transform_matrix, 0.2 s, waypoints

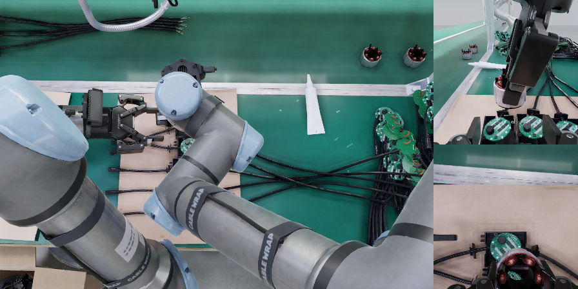R 452 81 87, 26 2 -97, 9 -100 0, 48. L 446 153 83, 9 -96 -26, -100 -9 0, 68. Camera 78 -7 973, 34 3 -94, 2 -100 -2
right matrix: 0.963 0.089 0.255 0.452 0.087 -0.996 0.018 0.081 0.256 0.005 -0.967 0.087; gripper: 0.048
left matrix: 0.028 -0.996 0.088 0.446 -0.255 -0.092 -0.963 0.153 0.967 0.004 -0.256 0.083; gripper: 0.068

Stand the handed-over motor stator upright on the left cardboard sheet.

right matrix: 0.962 0.088 0.258 0.452 0.086 -0.996 0.022 0.082 0.259 0.001 -0.966 0.090; gripper: 0.008
left matrix: 0.026 -0.996 0.088 0.446 -0.256 -0.092 -0.962 0.153 0.966 0.003 -0.258 0.084
